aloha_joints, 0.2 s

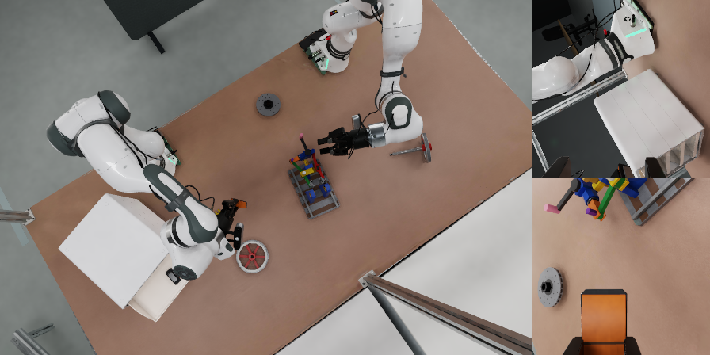R joints -15 -11 21 -127 42 94 -52, 390 -306 342, -34 60 -72, 57 -48 -67, 27. L joints -17 7 -7 -122 -76 98 -114, 389 90 355, -41 -87 -25, 50 1 -86, 50. Camera 547 -258 1466, -16 9 -98, 56 83 -1
[-0.294, 0.124, -0.118, -2.138, -1.334, 1.705, -1.993, 0.56, -0.262, -0.193, 0.363, -2.213, 0.740, 1.640, -0.906, 0.31]

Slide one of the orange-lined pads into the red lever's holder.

[-0.292, 0.136, -0.119, -2.127, -1.333, 1.701, -1.994, 0.57, -0.187, -0.110, 0.421, -2.226, 0.948, 1.701, -0.958, 0.00]
